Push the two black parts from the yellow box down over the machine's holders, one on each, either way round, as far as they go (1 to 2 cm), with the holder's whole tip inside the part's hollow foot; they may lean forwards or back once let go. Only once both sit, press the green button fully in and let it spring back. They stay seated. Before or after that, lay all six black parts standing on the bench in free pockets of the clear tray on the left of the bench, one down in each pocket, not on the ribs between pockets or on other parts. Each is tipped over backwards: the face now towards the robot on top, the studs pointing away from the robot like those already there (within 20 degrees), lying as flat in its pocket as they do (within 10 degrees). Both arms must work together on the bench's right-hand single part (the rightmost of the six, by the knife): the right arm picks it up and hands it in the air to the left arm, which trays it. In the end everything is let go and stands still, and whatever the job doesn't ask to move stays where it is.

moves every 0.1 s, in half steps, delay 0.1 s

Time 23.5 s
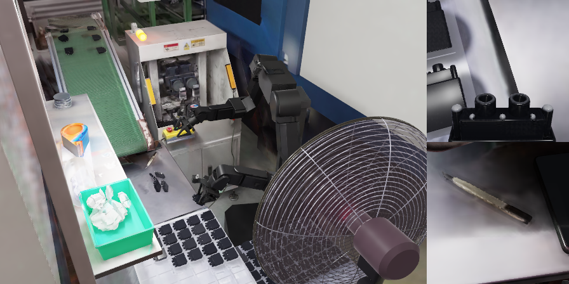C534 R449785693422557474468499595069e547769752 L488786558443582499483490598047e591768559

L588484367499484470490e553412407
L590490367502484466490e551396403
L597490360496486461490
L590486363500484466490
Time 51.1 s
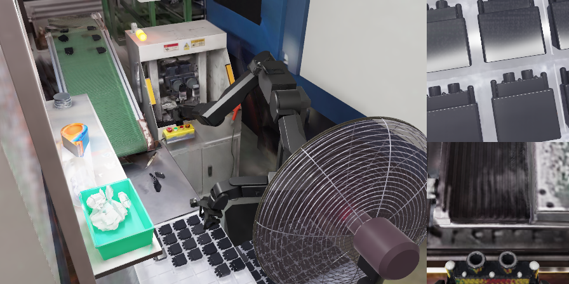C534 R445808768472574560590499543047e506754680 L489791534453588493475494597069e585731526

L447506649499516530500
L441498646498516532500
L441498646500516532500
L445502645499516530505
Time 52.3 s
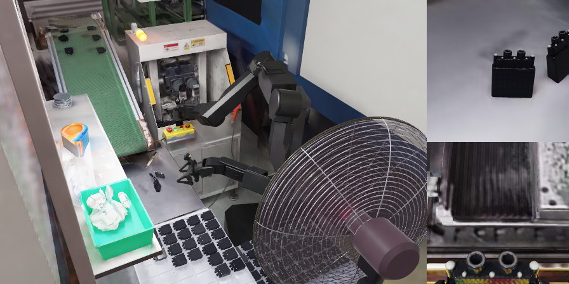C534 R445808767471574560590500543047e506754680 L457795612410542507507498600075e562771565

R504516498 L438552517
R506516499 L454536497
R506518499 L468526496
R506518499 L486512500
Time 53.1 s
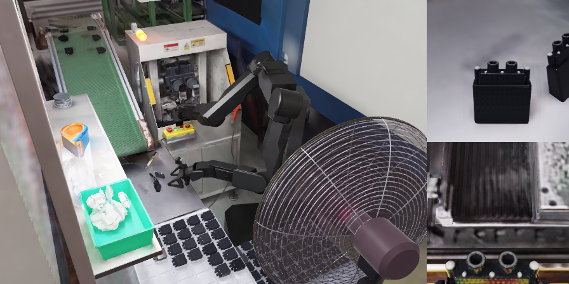C534 R445809767471574561590500543047e507754680 L446804616409542506507501600075e553772573

R502506500 L494496503
L494496503
L496496502
hold
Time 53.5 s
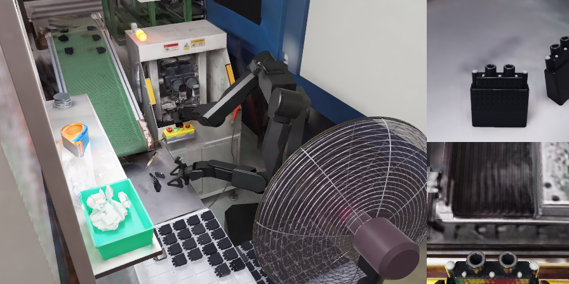C534 R445810766471574560590500544047e507754680 L445804616409542506507500600075e552772573

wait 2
R502500502500500500506 L484514500500502502500
R502502502 L466530500
R502502502500500500508 L452546495
R502502502 L446552496
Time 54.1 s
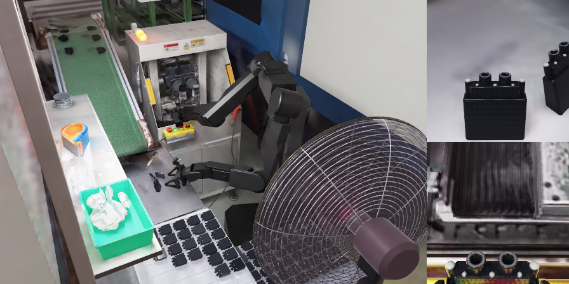C534 R445810766471574560590500544048e507754680 L441806617409540508509500600075e549772575

R502502502500500500514 L452552497
R502500502 L456548495
L473536493
R500498502500500500493 L485526490
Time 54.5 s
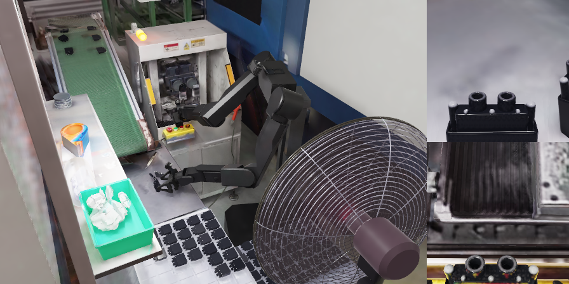C534 R445810766471574561590500544060e507754680 L431814618409540508509500600075e540770581

R500498502500502500507 L495514493500500498481
R500498502500502500510 L498508496500500498481
R498496500500500500527 L498500496500500500470
R496492498500498502520 L498498498500500500482
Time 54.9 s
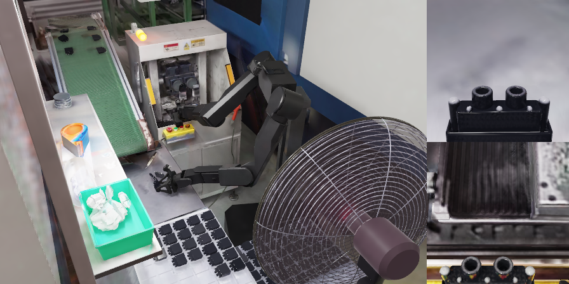C534 R446810767472574561590499543070e507754680 L430816618409541508509500600051e538769582

R498474498481500492513 L498498496500500500490
R503456494460502481500 L498498496500498500490
R494434515452504478500 L502470496500498500490
R487428529446506478500 L508440499
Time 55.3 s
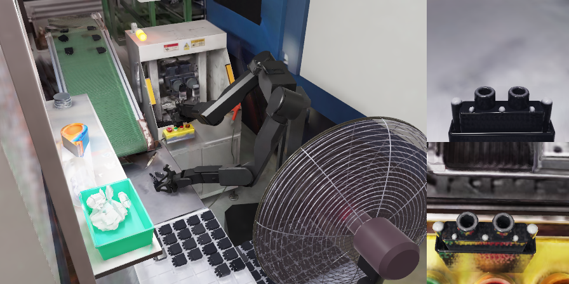C534 R448811762481589541589498545087e504752682 L430816618410542508509500600047e538769581

R491448527448504478500 L519410488502500502490
R489470511448502480500 L534406464500498498490
R485482492463498486500 L555428410500492486490
R475484489479496494500e482480534 L564442384502490480490
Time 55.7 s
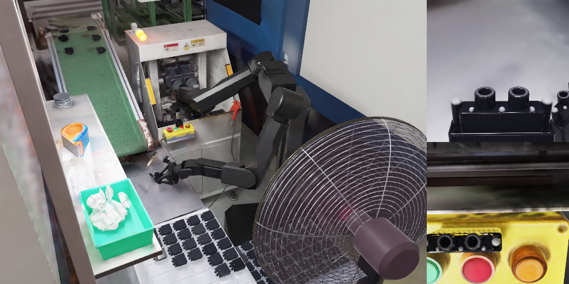C534 R450802767498600507591499542087e493743697 L434802616412547507507497600047e542769575

R483488490490496497500 L567448369504488478490e570482413
R483490492 L570454367503488474490e570478419
R490488497 L571458371505486474490
R492486501 L569456371503488476490
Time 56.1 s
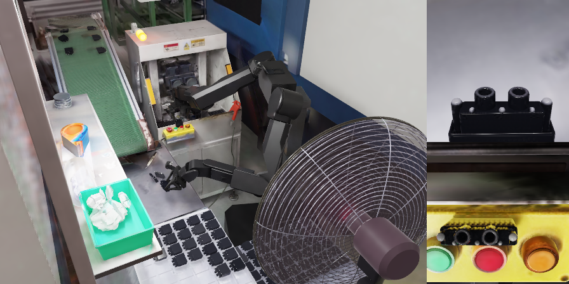C534 R448802766501600499590499543087e492742701 L446794591423564503497493600047e554765559

R492486501e487478494 L570460365501486474490
R492488499e487476494 L570464361499486472490
R492492497 L570470365499486472490
L570476361499486472490
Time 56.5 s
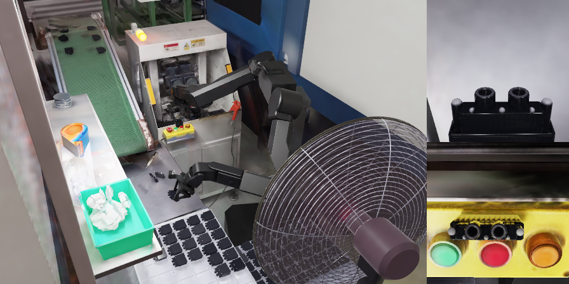C534 R447800765501600499590500544087e490739700 L459788567438579499486490599047e563755545

R504502502 L574482362501486470490
R504502502 L575486356499484470490e548440447
R504502502 L575492352498482468490e544438453
Re492486497 L577498354502482466490
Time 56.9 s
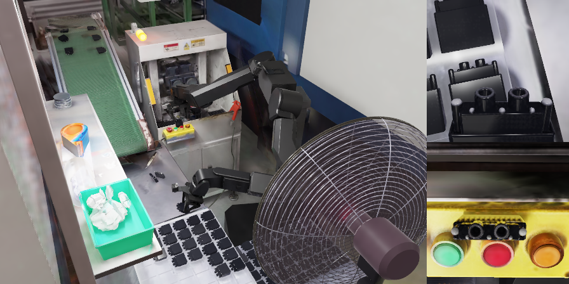C534 R447800765500600499590500544087e490739700 L472783543455590498477490597047e571744533

Re490484497 L577496352500484466490
R496494498 L580496344498480466490
R496494502 L578496350500480466490
L573494353502482468490e496420465
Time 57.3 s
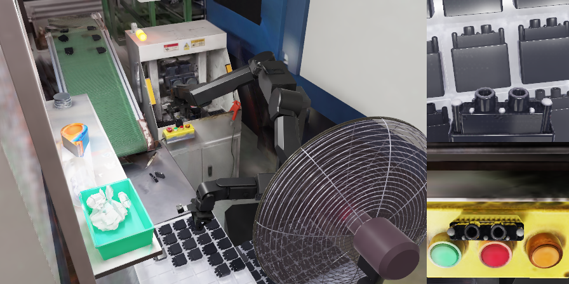C534 R447801765501600499590500543087e489738700 L486784518478597498467494594047e575732526

L546510380499484476490e481440476
L536534399494488479490
L512556447499492488490
L500570480501494492490
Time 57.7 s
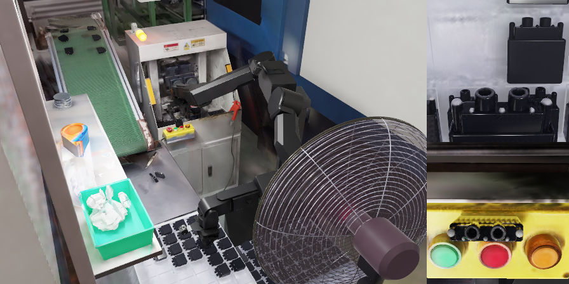C534 R447801765501600500590500543087e489737700 L493784496491600497459499591047e572723522

Re494488497 L496552500
Re492486497 L500530498e482494500
L503510492e491484495
L509502491496502496490
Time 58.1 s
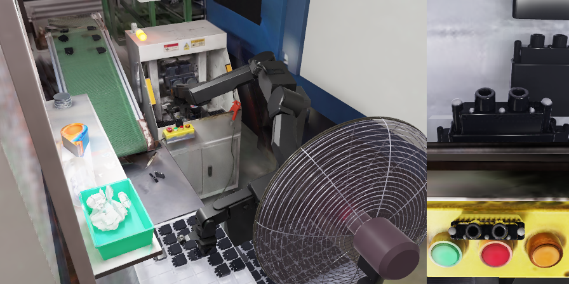C534 R447801765501600499590500544087e488736700 L491794498492600500458497591047e567726524

L512494481
L510492481
L510492483
L510492485
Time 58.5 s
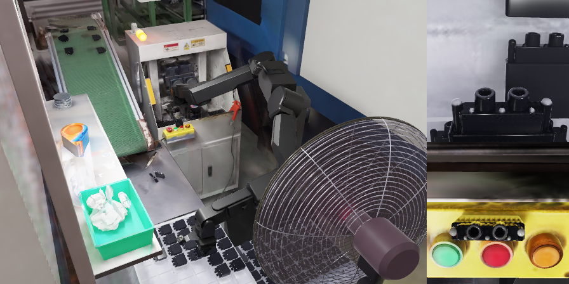C534 R447800765500600499590500543087e488736700 L491795498493600500459497591047e566725524

L507494489
L505498494
hold
hold
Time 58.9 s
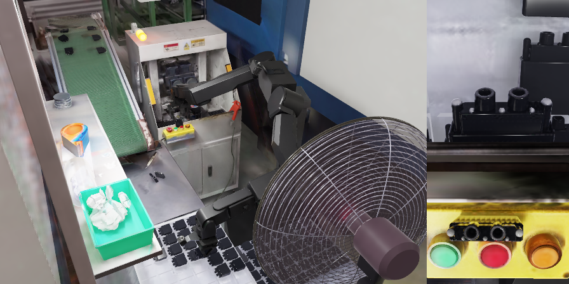C534 R447801765501600499590500543087e488736700 L492794496493600499458498591047e566724524

R498524500500502500500 L502518482
R496548500 L504534462502500502490
R494566497498500500500 L500550464504494502490
R499578492 L496560481504494500490
R503566488 L487556511
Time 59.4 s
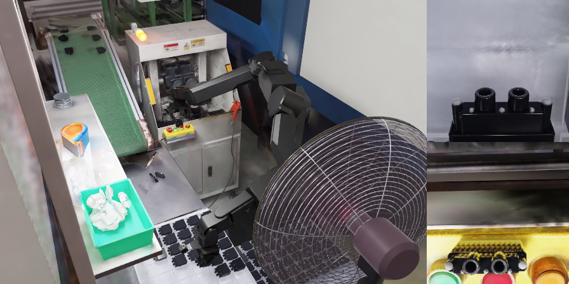C534 R446806768499600502591500541087e489737704 L493797487491599496458500591047e564724524

R499546490 L488540515
R493524489498498500483 L493516507
R494518485496498500483 L495508506
R498516486496498500474 L495508509
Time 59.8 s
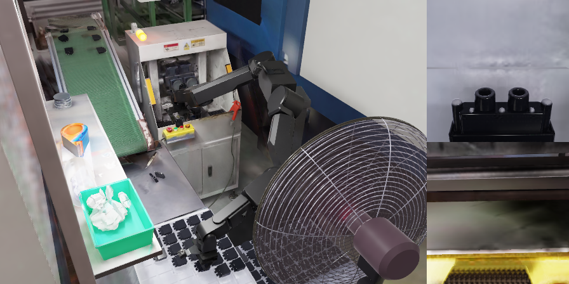C534 R445812768500600501591500541074e490740707 L492803487491600498458498591047e560726526

R499516488498498500485 L495508509
R503514492498500500476 L495508509
R505514491498500500485 L495506509
R505514491498500500490 L495506509
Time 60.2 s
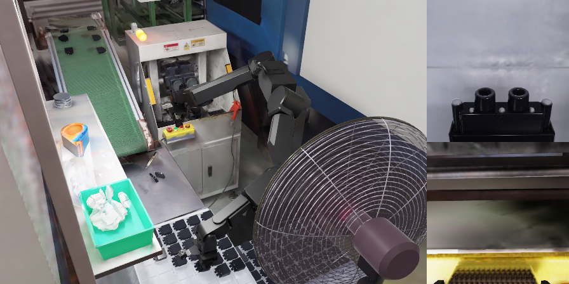C534 R445812767500600501591500542048e490740707 L492803487491600498457498590047e560726526

R505514491498500498490 L495506509
R505486491498498498490 L495506509
R503456490 L497506508
R509414507 L497506508
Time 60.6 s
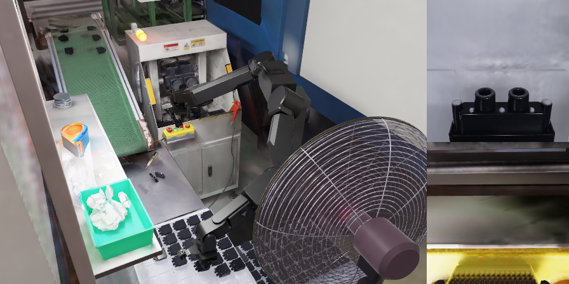C534 R445812767500600499591501542048e490740706 L492803488491600498457498590047e559727526

R505384509506502503490e479462455 L499506508
R514378536515502510490e482464460 L499506506
R537388565523502511490 L497504506
R570398595527508511490 L497504506
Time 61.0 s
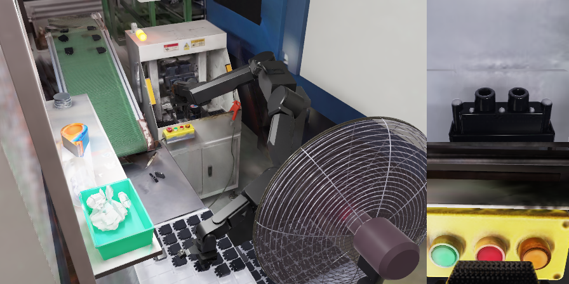C534 R448795769498600502589501545048e488736700 L492803488491600498457498590047e559727526

R580398610531506512490 L497504506
R582400610531508514490 L497504506
R582402612530508516490 L497506506
R585404616531508514490 L497506506
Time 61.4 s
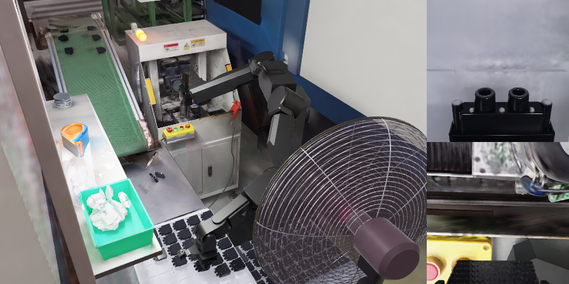C534 R462780787490598519589500546048e487735702 L492803488491600498457498590047e559727526

R585408616531508514490 L499506506
R561430618523508511490 L499504508
R545452618515508506490 L497504508
R508476620510502501490 L499506506e496494498
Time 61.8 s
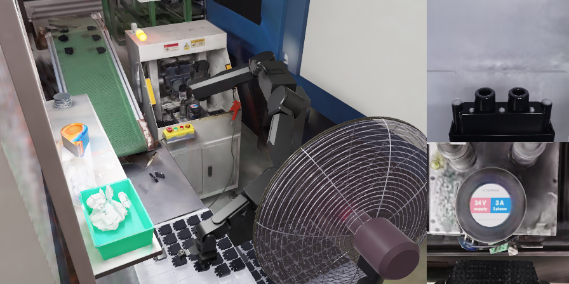C534 R475766809483592535590501543047e488734715 L492803487491600498457498590047e559726526

R481492615 L500504504
R464514586500492498490 L502504504
R466528565498494498490 L502504504
R474530535498494498490e523516541 L502504504
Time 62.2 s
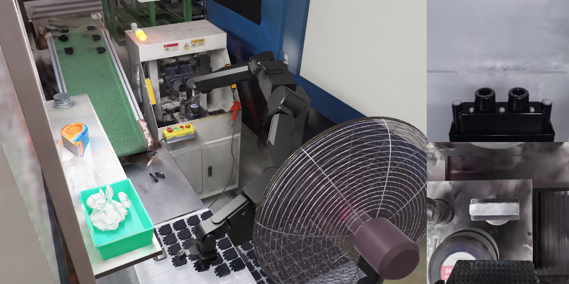C534 R474765830481590539591501541047e491734733 L491803487491600498457498590047e559726526

R478524518498494498490e519516524 L502504504
R491512507 L502504504
R495498506 L502504504
R499492506 L502504504
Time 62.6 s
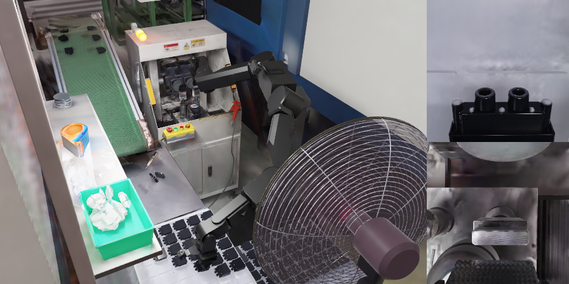C534 R471770833481591537590501543047e494736738 L491803487491600498457498590047e559726526

R499492506 L502504504
R500492504 L502504504
R500492504 L502504504
R502494504 L502504504
R502496502 L502504504
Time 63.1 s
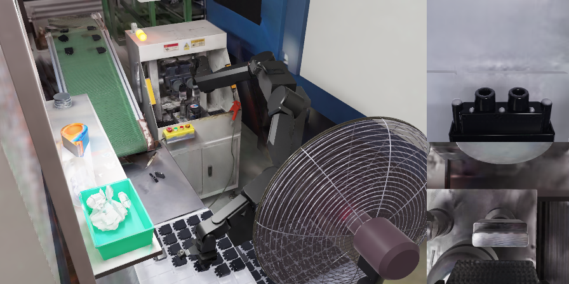C534 R471769833481591537590501543047e494736739 L491803487491600498457498590047e559726526

L502504504
L502504504
L502504504
L502504504
L502504504
R499506506 L501504512
R501516512500502500490 L500504520
R498520514 L500508520
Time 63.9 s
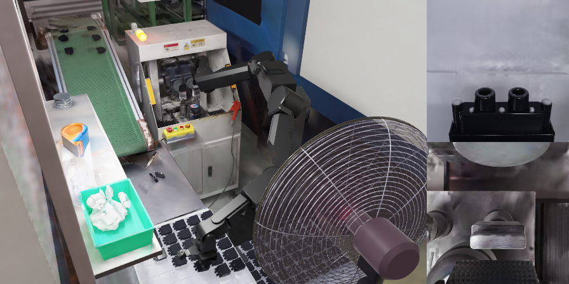C534 R471769834481591538590501543047e494736739 L491803487491600497456499590047e559726526

R499524510 L498510520
R498524504 L496510518
R498524500 L498510518
R502520500 L501510512
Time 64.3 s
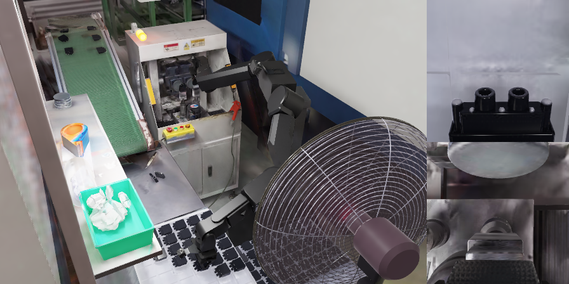C534 R470771836482590539590500543047e496736741 L491803488490599497457499590047e559726526

R504516500 L503510512
R504514500 L503510512
R504514500 L503510512
R502512502 L503510510
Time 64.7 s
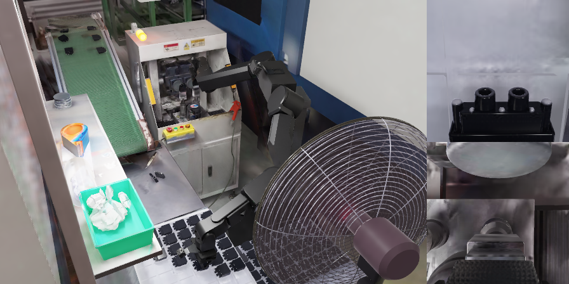C534 R470772836482591539590500543047e496737742 L491803489490600498457498590047e559726526

R501512506 L504502498
R501512508 L500494496
R499514508 L500494496
R500520504 L500494496
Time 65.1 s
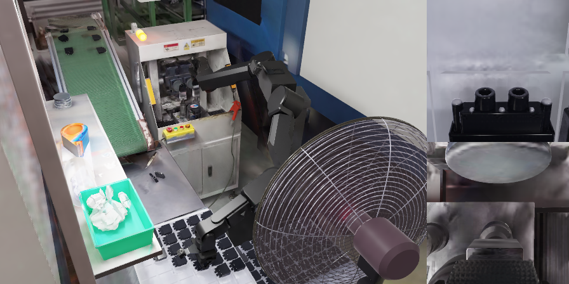C534 R469772838482590539590500543047e496736743 L491805490491600498457498590047e559727526

R500524498494500497490 L500494496
R502530496491500495490 L500494496
R503534494489500495490 L500494496
R501536492489498495490 L500494496
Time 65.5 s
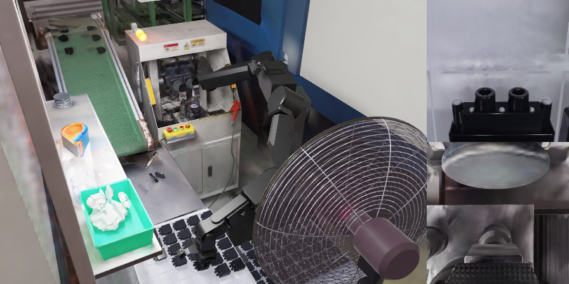C534 R469772839482591537591500542047e497736745 L491805490491600498457498590047e559727526

R501540490489498495490 L500494496
R501534488491498495490 L500494496
R504530484493498495490 L500494496
R504530484494500495490 L500494496
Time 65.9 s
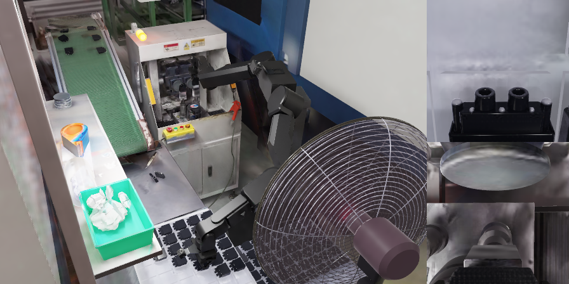C534 R469773840483592535591500542048e498735747 L491805490491600498457498590047e559727526

R506528485494500497490 L500494496
R508528487494500497490 L500494496
R508528487494500497490 L500494496
R508528487494500495490 L500494496
R508528487494500497490 L500494496
R508528487494500497490 L500494496
R508528487494500495490 L500494496
R508528487494500497490 L498494496
R508528487494500497490 L498494496
R508528487494500497490 L498496496
R508528487494500497490 L500496496
R508528487494500497490 L500498496
R508528487494500495490 L500496498
R508528487494500497490 L500498498
R508528487494500497490
R508526487494500497490
R508528487494500497490
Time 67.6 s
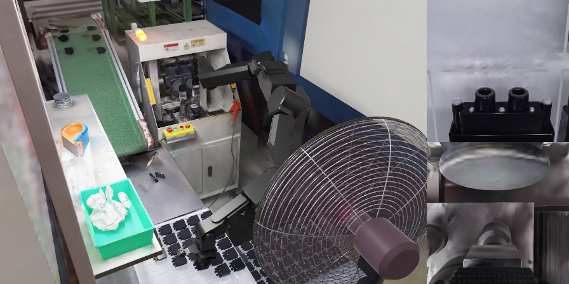C534 R469773840483592535591500542048e498735747 L491805490491600498458498591047e559727526

R505512493496500498490 L501492494
R500498498500500500490 L501486492
R503482492508500503490 L501492494
R504470486515500508490 L496500498
R509478475519504508490 L496500498
R506490466519502510490 L497498494
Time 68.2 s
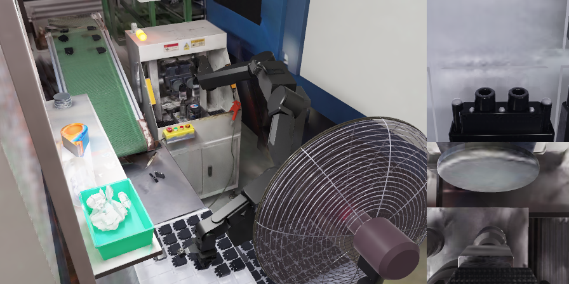C534 R470770839481589541590499543048e497736744 L491804491492600499458498591047e559727526

R508500469515502508490 L499496492
R521510476512504503490 L499496492
R518508486506502503490 L501498492
R511508491 L503498492
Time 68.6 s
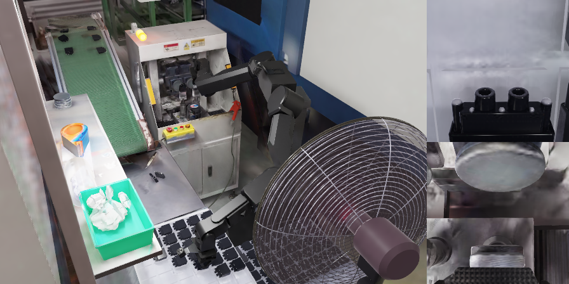C534 R470768835477583550591500543048e495739735 L491804490491600499459497591047e559726526

R503506494 L501498494
R501508494 L503500494
R501508494
R501508494 L502502496
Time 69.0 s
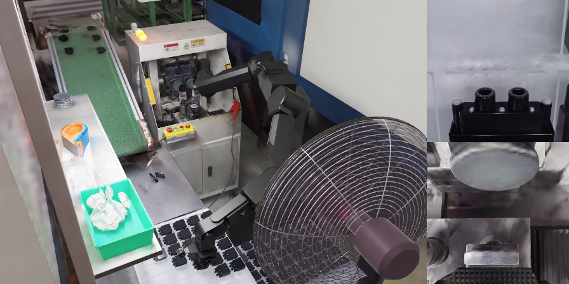C534 R471768835477583551591500542048e495740734 L491803490491600499458497591047e559726526

R501508494
R499506494
R500504496
hold
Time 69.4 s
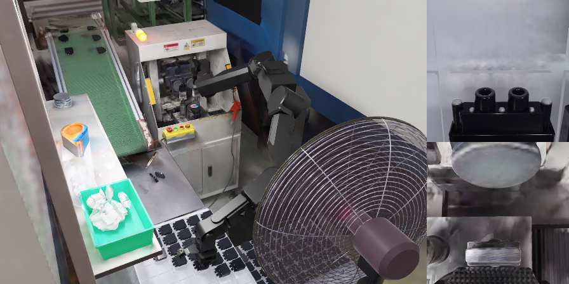C534 R471769834477583550591500542048e495740734 L491804490491600499458497591047e559726526

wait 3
R498506504498500498490 L500500500498500500509
R495512506496500498490
R493516509 L502500502500500498514
R491516511 L502500502500500498509
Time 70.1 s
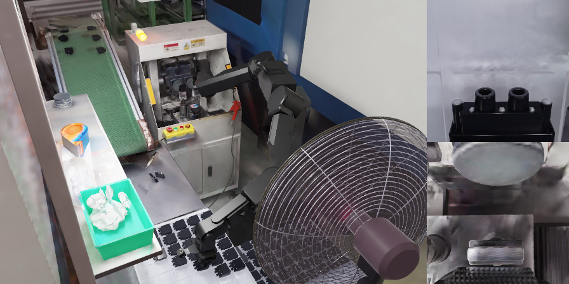C534 R470770834477584549591500542048e495741734 L491804489491600498457498590050e559726526

R500510514 L502498500500500500506
R503506512 L500496500
R503504510 L500492500
R501500508 L500486500
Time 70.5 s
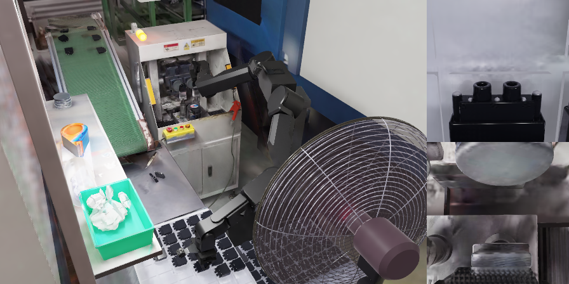C534 R469772834477584549590501543048e496741735 L491803490491600498458498591057e559726526

R503498508 L502480500500500500507
R503498508 L504472498500500500507
R503498508 L508456499
R503498508 L506440503
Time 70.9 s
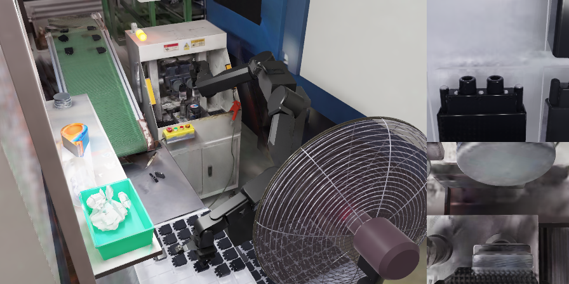C534 R469772835476584549590501543048e496741735 L490800491492600499458498591063e561725525

R502498504 L496430538497504512500
L492430568494508521500
L496454608489516527500
L486470635490518533500
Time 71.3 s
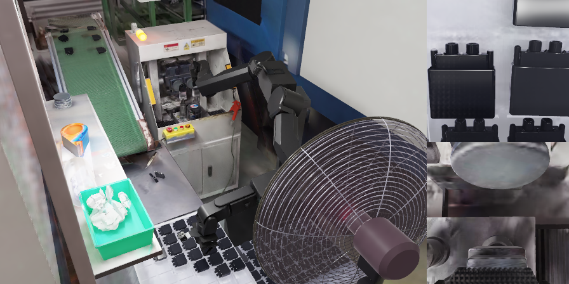C534 R470772836477584549591500542048e496741736 L490789498484599495457498590063e570722522

L488482658492522535505
L492482658492520535505e546508503
L495478652492520535505
L493476652492520535500
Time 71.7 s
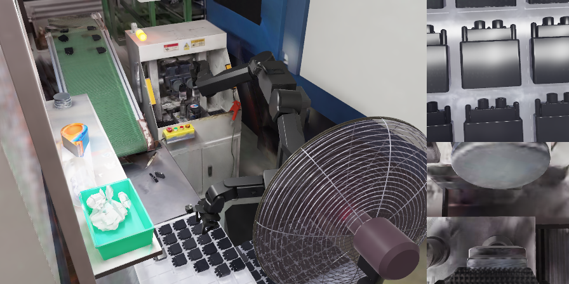C534 R470772836477584549590500543048e496741736 L488787524460591489465496594067e581723522

L495482652494516536500
L493490664498518536500
L499498667498518532500
L504498661497516530500e496596554
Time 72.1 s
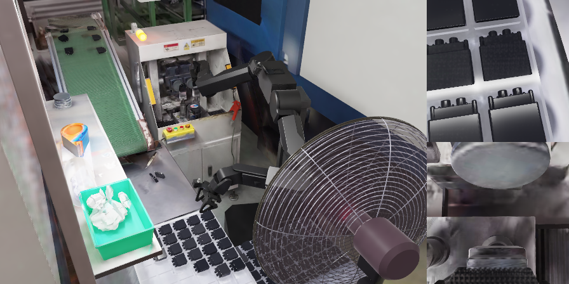C534 R470772836477584549590500543048e496741736 L486781549436575484475498597069e584733527

L502496659498516532505e493600562
L504502659503514530505
L507504636497512524505
L505504617500512520500
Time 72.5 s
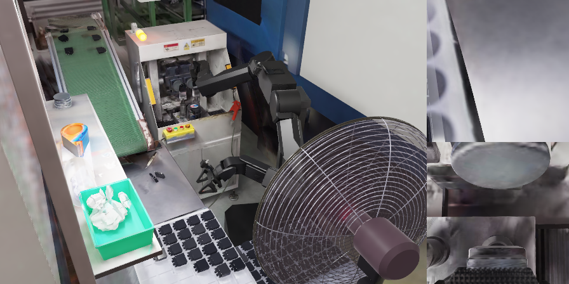C534 R470772836477584549590500543048e496741736 L485780576419556486484501599073e581750537

L501500583500508516500
L498500554501504510500
L497500526
L497500510
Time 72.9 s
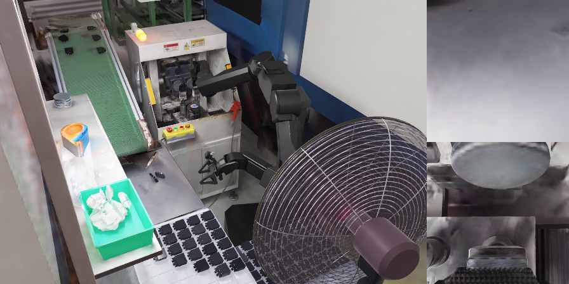C534 R470772836477584549590500543048e496741736 L485780591413548490489500599074e579758545

L496498502
hold
R500502502
R500504502
R500504504
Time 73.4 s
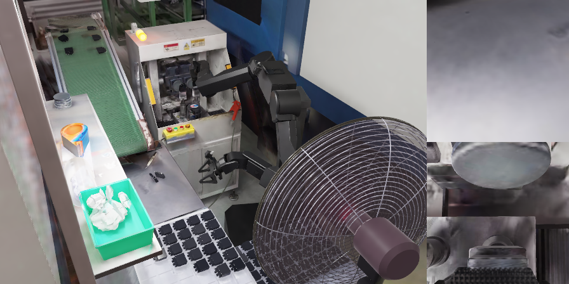C534 R470772835477584549590500543048e496741736 L485779592412547490489500599074e579759546

R501502506
R504502504
R504502502
R504504500
